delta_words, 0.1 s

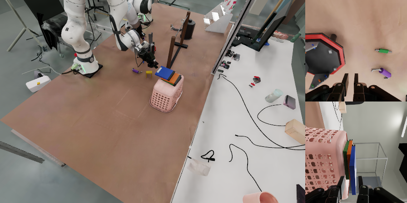R 66 676 811, 63 1 -78, 0 -100 -1, 30. L -59 739 1282, 28 88 39, -72 -7 69, 14. Camera 871, 5 81 58, 100 -6 0

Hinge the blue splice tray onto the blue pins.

R right 2 down 2 away 1 tipnear 1 open 1 L right 0 close 1
